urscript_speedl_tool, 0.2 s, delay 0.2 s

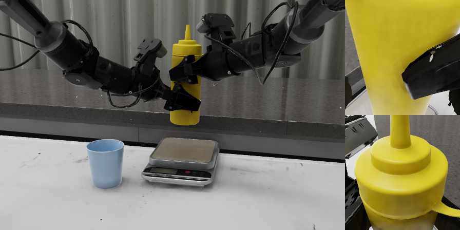R 27 121 774, -71 29 64, 68 2 74, 62. L 20 176 767, 83 40 38, 42 -2 -91, 100. Camera 336, 0 27 96, 100 0 0

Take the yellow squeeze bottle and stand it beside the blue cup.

speedl(in_tool([0.000, 0.000, 0.000, 0.00, 0.00, 0.00]), a=5) # right
rq_move(124) # right
speedl(in_tool([-0.001, 0.001, 0.000, 0.00, -0.02, 0.01]), a=5) # left
rq_move(123) # left
